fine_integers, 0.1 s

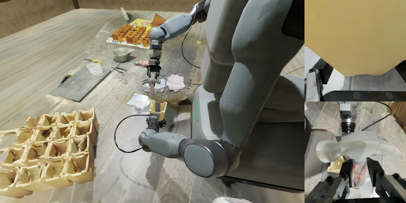R 317 -93 286, -1 69 -73, 100 4 2, 26. L 269 -36 47, -2 -86 -50, -100 3 -1, 85. Camera 198 572 809, 12 -70 -70, -98 -17 0
31664,-9275,28597,-17386,-18195,-7092,2572,26932,-3578,4700,15502,-16169,9051,8517

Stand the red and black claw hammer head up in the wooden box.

29262,-7056,29001,-17037,-17321,-7845,0,26879,-3307,4314,15605,-16184,8958,4433
